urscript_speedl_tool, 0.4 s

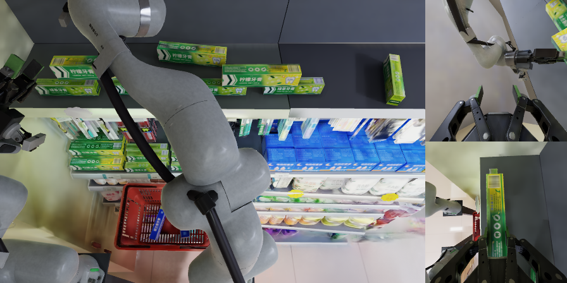R -314 568 601, -46 89 2, 2 -1 100, 40. L -369 397 424, 65 -42 63, -16 74 66, 76. Camera 1175, 0 86 51, 100 0 0

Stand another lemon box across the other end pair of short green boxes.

speedl(in_tool([0.001, 0.000, 0.000, 0.00, -0.01, -0.01]), a=5) # right
rq_move(252) # right
speedl(in_tool([-0.001, 0.001, 0.001, 0.00, -0.02, -0.01]), a=5) # left
rq_move(34) # left
